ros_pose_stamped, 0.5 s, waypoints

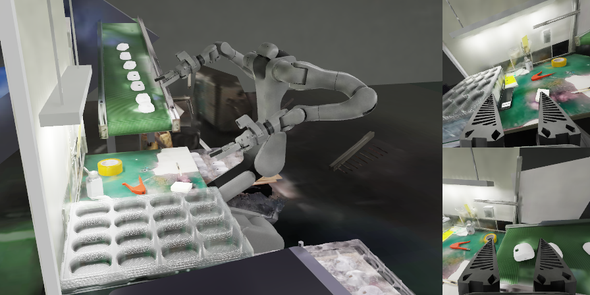R 432 -422 636, 91 2 -42, 5 -100 6, 119. L 359 259 451, 93 0 -37, -11 -95 -28, 119. Camera 883 1744 1064, -33 -88 -34, -94 35 0
right_pose: {position: {x: 0.4323, y: -0.4219, z: 0.6359}, orientation: {x: 0.842, y: 0.039, z: 0.537, w: 0.012}}
right_gripper: {position: 0.1185}
left_pose: {position: {x: 0.3593, y: 0.2588, z: 0.4511}, orientation: {x: -0.819, y: 0.127, z: -0.553, w: 0.086}}
left_gripper: {position: 0.1188}

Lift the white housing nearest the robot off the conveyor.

right_pose: {position: {x: 0.4623, y: -0.4543, z: 0.5719}, orientation: {x: 0.866, y: 0.116, z: 0.484, w: 0.033}}
right_gripper: {position: 0.1184}
